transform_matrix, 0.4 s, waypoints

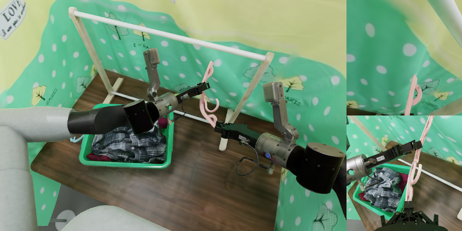R 408 -72 328, 44 72 -54, 57 -69 -45, 0. L 543 12 309, 82 -50 -28, -18 -69 70, 10. Camera 126 -18 844, 46 14 -88, 30 -96 0
right matrix: 0.693 0.571 0.439 0.408 0.111 -0.687 0.718 -0.072 0.712 -0.449 -0.540 0.328; gripper: 0.000
left matrix: 0.546 -0.176 0.819 0.543 0.525 -0.690 -0.498 0.012 0.653 0.702 -0.285 0.309; gripper: 0.010

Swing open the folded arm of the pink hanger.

right matrix: 0.543 0.648 0.534 0.419 0.000 -0.636 0.772 -0.039 0.840 -0.419 -0.346 0.299
left matrix: 0.395 -0.081 0.915 0.556 0.752 -0.543 -0.373 0.024 0.528 0.836 -0.154 0.354; gripper: 0.000
